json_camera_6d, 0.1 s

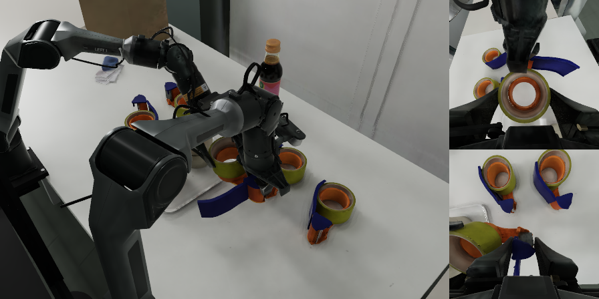R 73 65 813, 8 62 78, 54 63 -55, 40. L 7 2 860, 48 86 20, -79 52 -33, 90. Camera 749, 0 -73 -69
{"right": {"position": [0.073, 0.065, 0.813], "rotation": [0.837, -0.468, 0.282, 0.541, 0.633, -0.554], "gripper": 0.040}, "left": {"position": [0.007, 0.002, 0.860], "rotation": [0.383, 0.005, -0.924, -0.791, 0.518, -0.325], "gripper": 0.090}}

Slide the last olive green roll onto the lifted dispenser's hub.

{"right": {"position": [0.071, 0.064, 0.814], "rotation": [0.837, -0.469, 0.282, 0.541, 0.636, -0.550], "gripper": 0.000}, "left": {"position": [0.009, 0.009, 0.866], "rotation": [0.412, 0.065, -0.909, -0.793, 0.517, -0.322], "gripper": 0.049}}
